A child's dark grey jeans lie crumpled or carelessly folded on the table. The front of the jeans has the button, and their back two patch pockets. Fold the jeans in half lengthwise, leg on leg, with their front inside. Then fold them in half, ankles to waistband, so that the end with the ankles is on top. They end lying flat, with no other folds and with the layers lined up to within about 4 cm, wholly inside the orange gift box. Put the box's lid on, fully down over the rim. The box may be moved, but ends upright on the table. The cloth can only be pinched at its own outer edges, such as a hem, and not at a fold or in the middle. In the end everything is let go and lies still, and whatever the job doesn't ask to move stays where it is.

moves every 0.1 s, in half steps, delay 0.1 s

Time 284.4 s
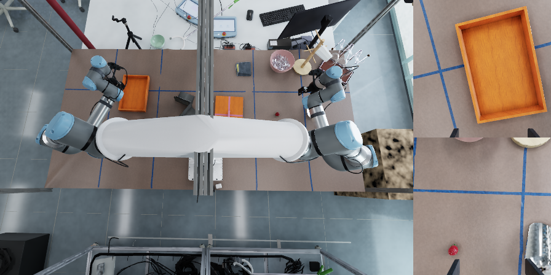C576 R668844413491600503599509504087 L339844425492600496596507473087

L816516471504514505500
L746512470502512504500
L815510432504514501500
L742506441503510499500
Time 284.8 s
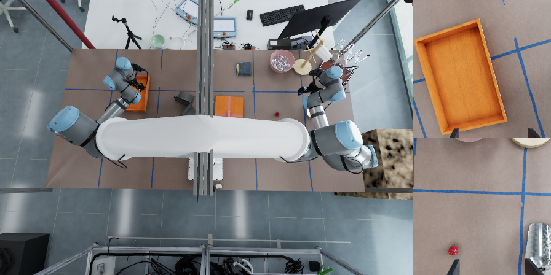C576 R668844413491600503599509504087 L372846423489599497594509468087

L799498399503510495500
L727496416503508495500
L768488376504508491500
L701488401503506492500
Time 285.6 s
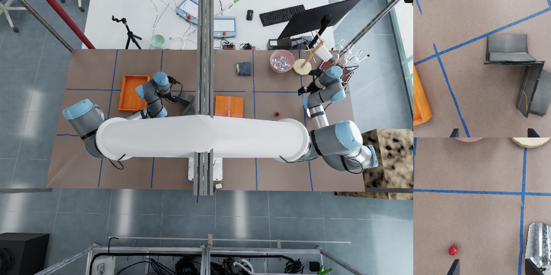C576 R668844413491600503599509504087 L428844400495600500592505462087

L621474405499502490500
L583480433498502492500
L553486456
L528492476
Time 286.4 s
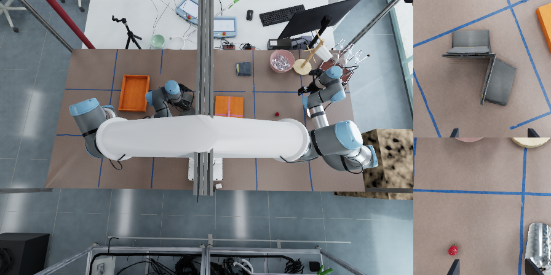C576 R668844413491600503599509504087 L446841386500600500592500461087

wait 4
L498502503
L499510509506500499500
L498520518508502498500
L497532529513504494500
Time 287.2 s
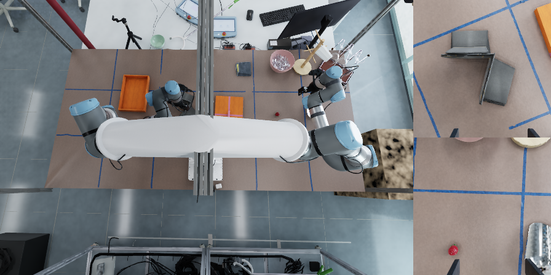C576 R668844413491600503599509504087 L447841386500600501592500460087

L495546540519508493500
L493558550523510491500
L490566558527512489500
L487572563531512487500
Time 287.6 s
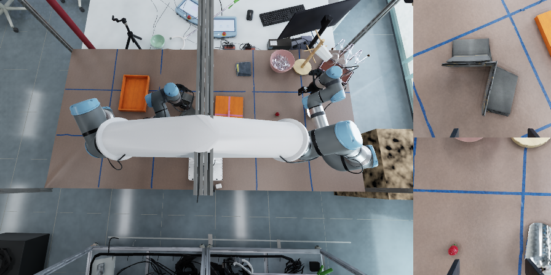C576 R668844413491600503599509504087 L446845390503600507591500458087

L482576567533512486500
L477576567537512484500
L470574566539512481500
L464568565542512480500
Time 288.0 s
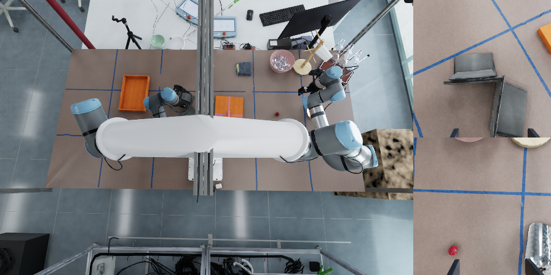C576 R668844413491600503599509504087 L444855399511597523588501453087

L455562559542510477500
L447554554542508477500
L440544546542508477500
L433534539540506476500
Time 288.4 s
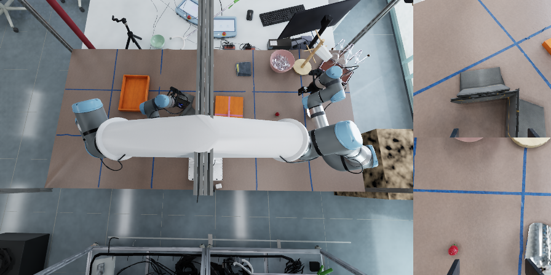C576 R668844413491600503599509504087 L440861406520591537586501450087

L427524533539504478500
L425514526537502477500
L422506520534502477500
L422500515531500480500
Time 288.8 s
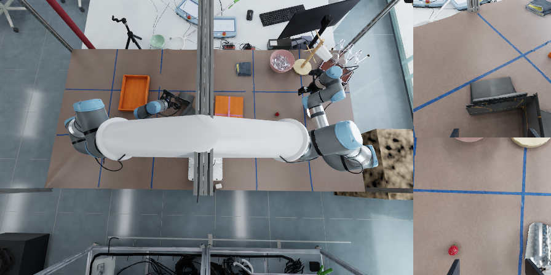C576 R668844413491600503599509504087 L432865410529581550586501448087

L426496510527500482500
L433492506523500484500
L445492504518500488500
L458494501513500492500
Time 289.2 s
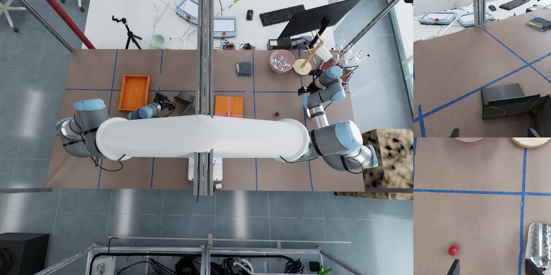C576 R668844413491600503599509504087 L424864412536572559586501448087

L473496501509500494500
L483500501
L490500501
L493502500
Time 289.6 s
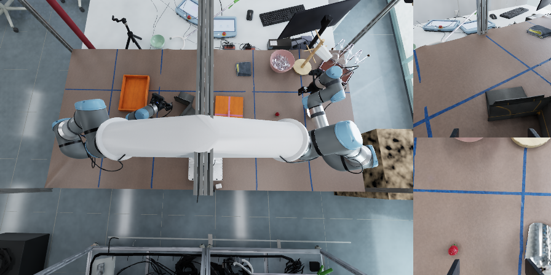C576 R668844413491600503599509504087 L420863412538568563586500448087

L496502499
L496502499
hold
hold
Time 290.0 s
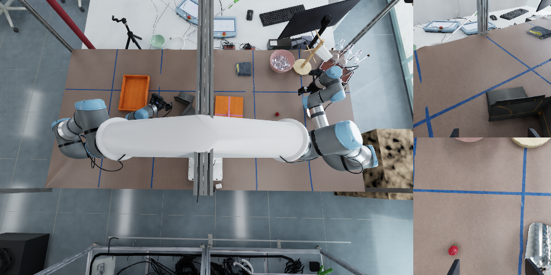C576 R668844413491600503599509504087 L419863412538568563586500448087

hold
hold
hold
L505512503501500498488
L508522506504500498488
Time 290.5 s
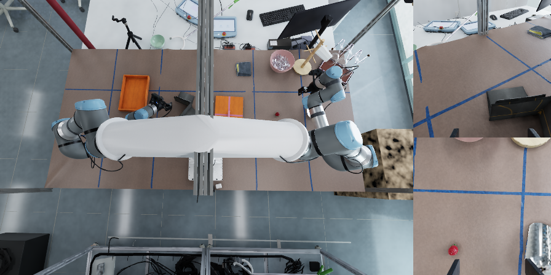C576 R668844413491600503599509504087 L419863412538568563586500448087

L512532508506500494488
L515536510509500494490
L515540510509500494484
L514542512510500492488
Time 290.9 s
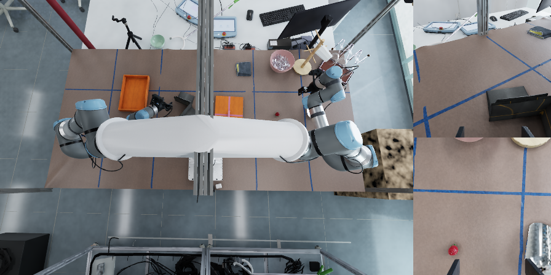C576 R668844413491600503599509504087 L420867413539566565586500448075

L514542512512500493488
L514542512512498493488
L516542513512498493484
L516542513512498493488
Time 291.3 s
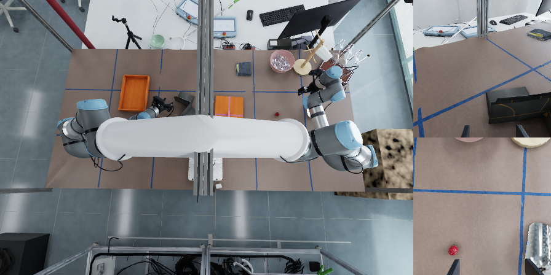C576 R668844413491600503599509504087 L421872414540562567586500448063

L517544511510500492488
L515542510510500492488
L515540510509500494484
L515538510509500494488
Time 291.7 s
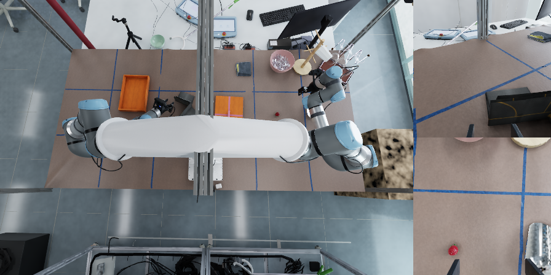C576 R668844413491600503599509504087 L423878416542557570586500449051

L515536510509500494488
L513534509509500494488
L512532508509500494500
L510524507508500496500
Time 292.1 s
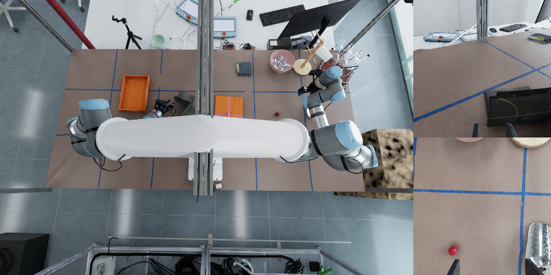C576 R668844413491600503599509504087 L424882417543554572586500449039

L511520509505500496500
L511514512
L512512515
L512510515
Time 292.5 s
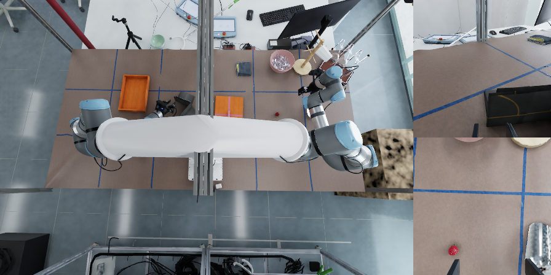C576 R668844413491600503599509504087 L425885418544552573586500449039

L511508517503500499500
L509506516
L507506514
L507504514
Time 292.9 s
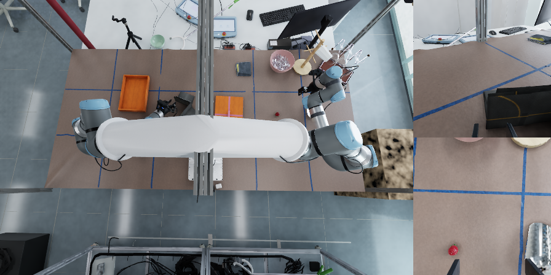C576 R668844413491600503599509504087 L427887419544552574586500449039

L507502514
L507502512
L507500512
L507500512
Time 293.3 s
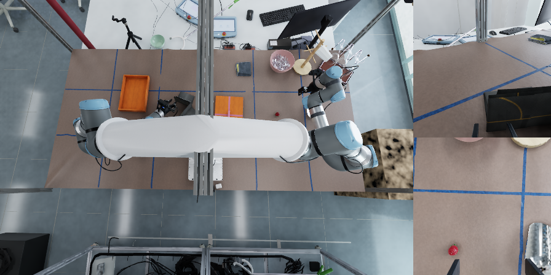C576 R668844413491600503599509504087 L427887421544551574586500449039

L505500511
L505498511
L504498508
L504498508
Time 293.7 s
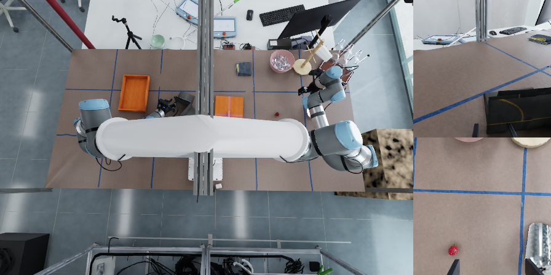C576 R668844413491600503599509504087 L428887421544551574586500449039

L504498508
L506498509
L506498509
L505500511
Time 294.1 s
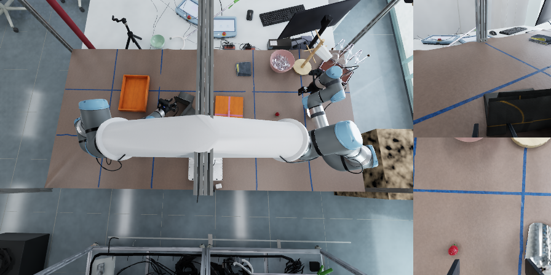C576 R668844413491600503599509504087 L428888422544551574586500449039

L505500511
L505500511
L504498508501500498461
L504498505501500498461
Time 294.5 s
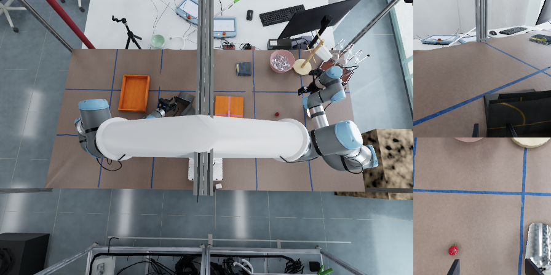C576 R668844413491600503599509504087 L429888423544551574586500449039

L502498504501500498461
L502498504
L501496503501500498471
L501496503501500498486
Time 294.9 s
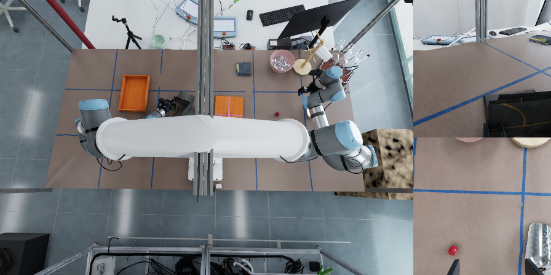C576 R668844413491600503599509504087 L429888423544551574586500449012

L501496503501500498489
L501498503500500500489
L500500500500500500489
hold
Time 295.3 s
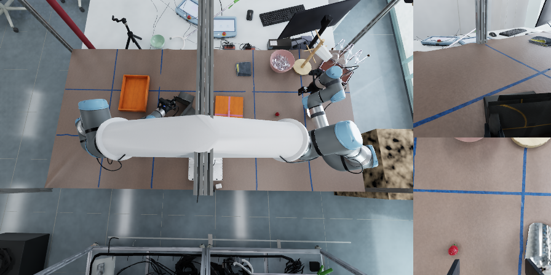C576 R668844413491600503599509504087 L429888424544550574586500449012

hold
hold
hold
hold
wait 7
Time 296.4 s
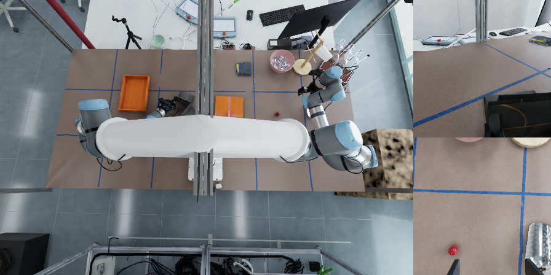C576 R668844413491600503599509504087 L429888423544551574586500449012

hold
L506484499500500507490
L511470495500500514490
L519444489500500529490
L527422485500500543490
L536400478497500551490
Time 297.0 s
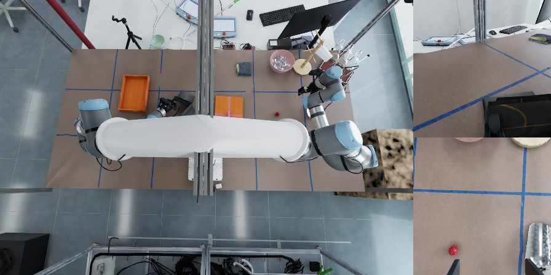C576 R668844413491600503599509504087 L431883423540554574586506449012

L541384472495500554490
L544372467488498550490
L547366462484498545490
L548364457480498540490
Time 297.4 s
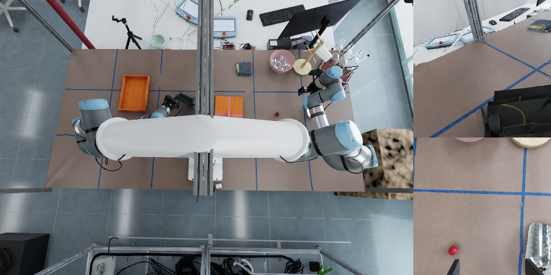C576 R668844413491600503599509504087 L436872420529562573583522448012

L549360456477496535490
L548358457476496532490
L548358457474496531490
L548358457474496528490
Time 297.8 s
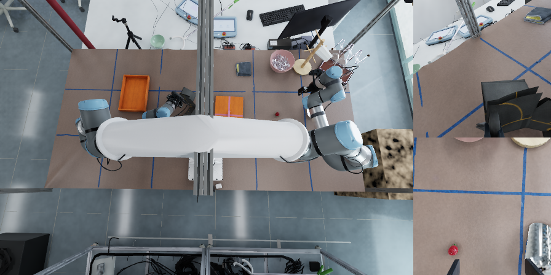C576 R668844413491600503599509504087 L442856415518572567579530447012

L547358455472496527490
L547358455473496525490
L544356455473494523490
L544356455475494519490
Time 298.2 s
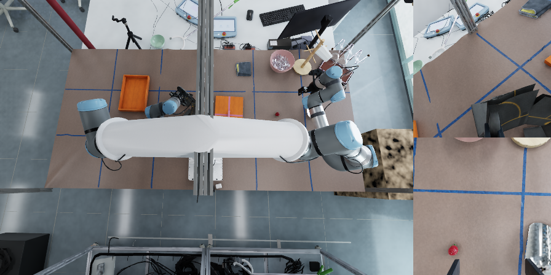C576 R668844413491600503599509504087 L449837409506582557576533444011

L542354456476494518490
L540354455477494513490
L539352456479494510490
L539352456480494508490
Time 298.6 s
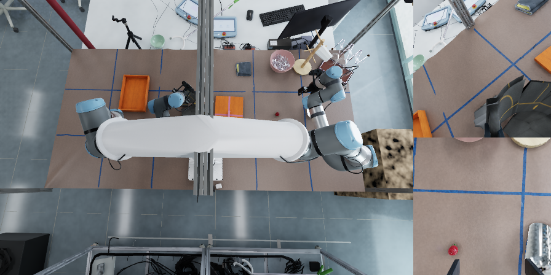C576 R668844413491600503599509504087 L455820403499588548575532443011

L538352458479494506490
L538352458479494506490
L536352457479494506490
L527386467485496504490
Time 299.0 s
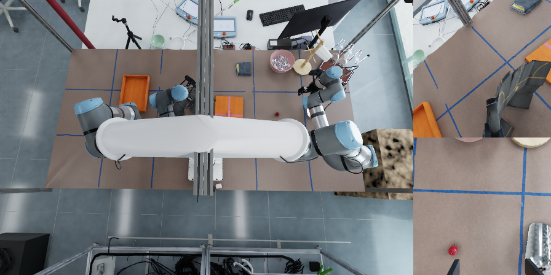C576 R668844413491600503599509504087 L459805399496591541576530442011

L517422478491498503490
L511456488
L506476494
L503488499
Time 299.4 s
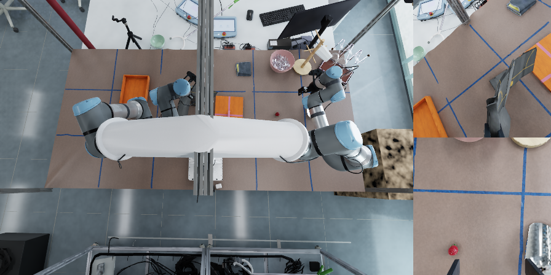C576 R668844413491600503599509504087 L461793395494593537576528441011

L502494501
hold
hold
hold
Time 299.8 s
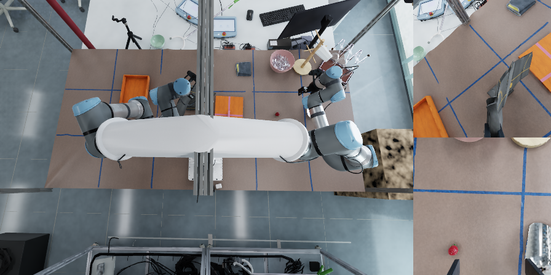C576 R668844413491600503599509504087 L462793395494593537576528441011

hold
hold
hold
hold
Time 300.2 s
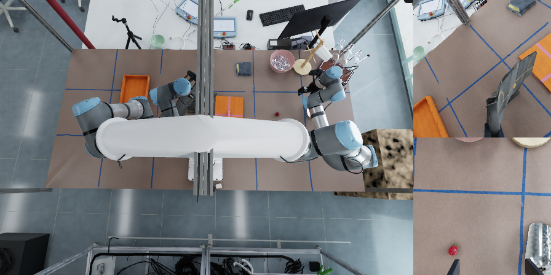C576 R668844413491600503599509504087 L462792395494593537576528441011

hold
hold
hold
hold
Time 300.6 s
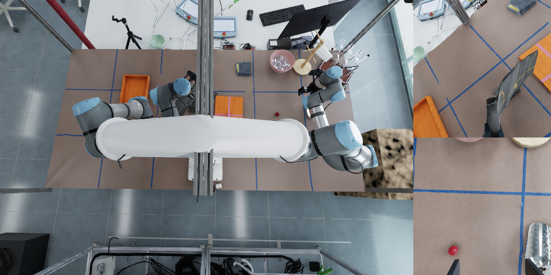C576 R668844413491600503599509504087 L462793395494593537576528441011

hold
hold
hold
hold
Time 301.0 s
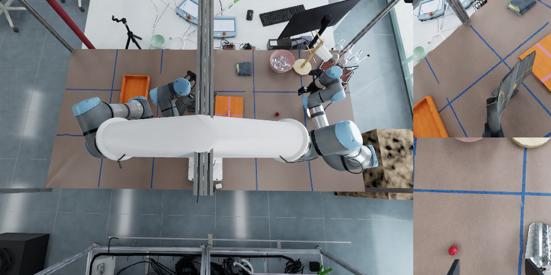C576 R668844413491600503599509504087 L462793395494593537576528441011

hold
hold
hold
hold
